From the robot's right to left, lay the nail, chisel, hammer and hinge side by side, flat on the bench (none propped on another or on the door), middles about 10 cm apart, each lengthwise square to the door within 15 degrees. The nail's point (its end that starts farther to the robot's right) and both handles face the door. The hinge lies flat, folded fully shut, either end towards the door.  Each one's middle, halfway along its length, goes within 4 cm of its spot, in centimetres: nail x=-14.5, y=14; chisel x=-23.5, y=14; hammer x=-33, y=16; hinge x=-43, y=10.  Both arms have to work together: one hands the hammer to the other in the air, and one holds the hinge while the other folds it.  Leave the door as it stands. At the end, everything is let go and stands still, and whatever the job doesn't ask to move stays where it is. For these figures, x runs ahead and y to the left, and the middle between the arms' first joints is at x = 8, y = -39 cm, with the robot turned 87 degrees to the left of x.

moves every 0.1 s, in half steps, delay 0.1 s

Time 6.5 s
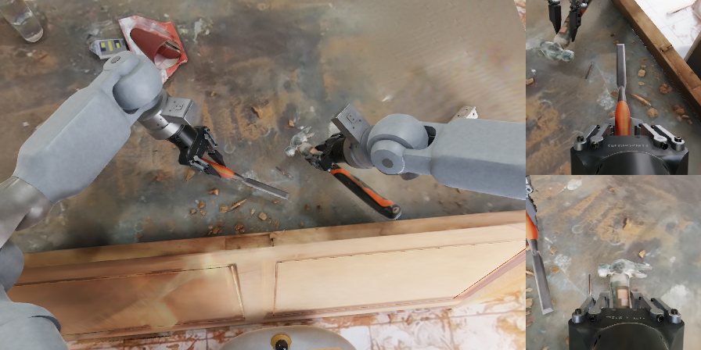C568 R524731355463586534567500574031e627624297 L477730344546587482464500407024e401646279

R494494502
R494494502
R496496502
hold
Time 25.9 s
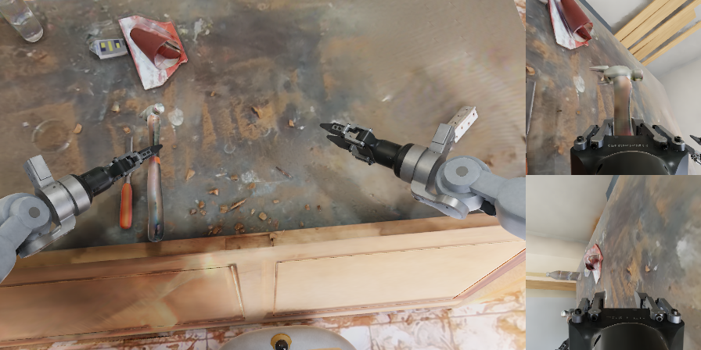C568 R534712362430545556545588485045e647641265 L440715353560545566564424493027e375635227

R559504514489506483494 L449508511496498524490
R565508514487508479494 L445512510496498528490
R561504516489508481500 L449510511494498524490
R557502516489506483500e505498486 L451508511496498524490
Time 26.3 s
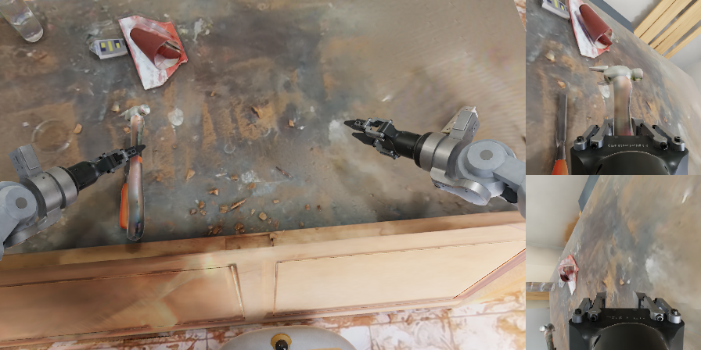C568 R547715365440559554556579475039e650637262 L430718355551557564577436496027e374633226

R565508516487508481500e505502488 L443512512496498528490
R565508516489510483500 L447512510494498526490
R563508514487508481494 L447508512496498524490
R569508517487508479494 L445512512496498526490
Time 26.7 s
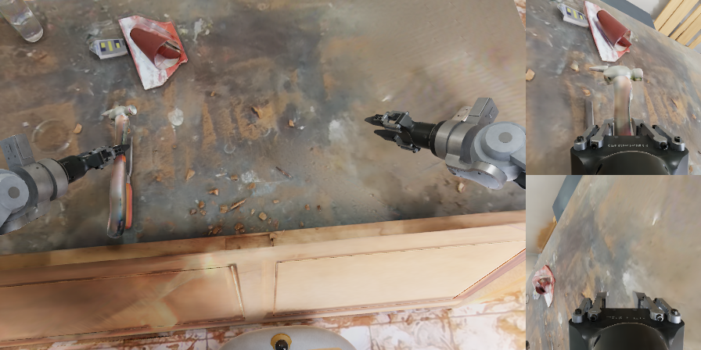C568 R559717366451571551564569466038e650636261 L421720356540567562587450498027e374633227

R563504522491508481500 L449514511494498524490
R561508518489508481500 L451510513494498524490
R563508516487508481500e493514512 L447512512496498526490
R559506518489508483500e493518510 L449510513496498524490
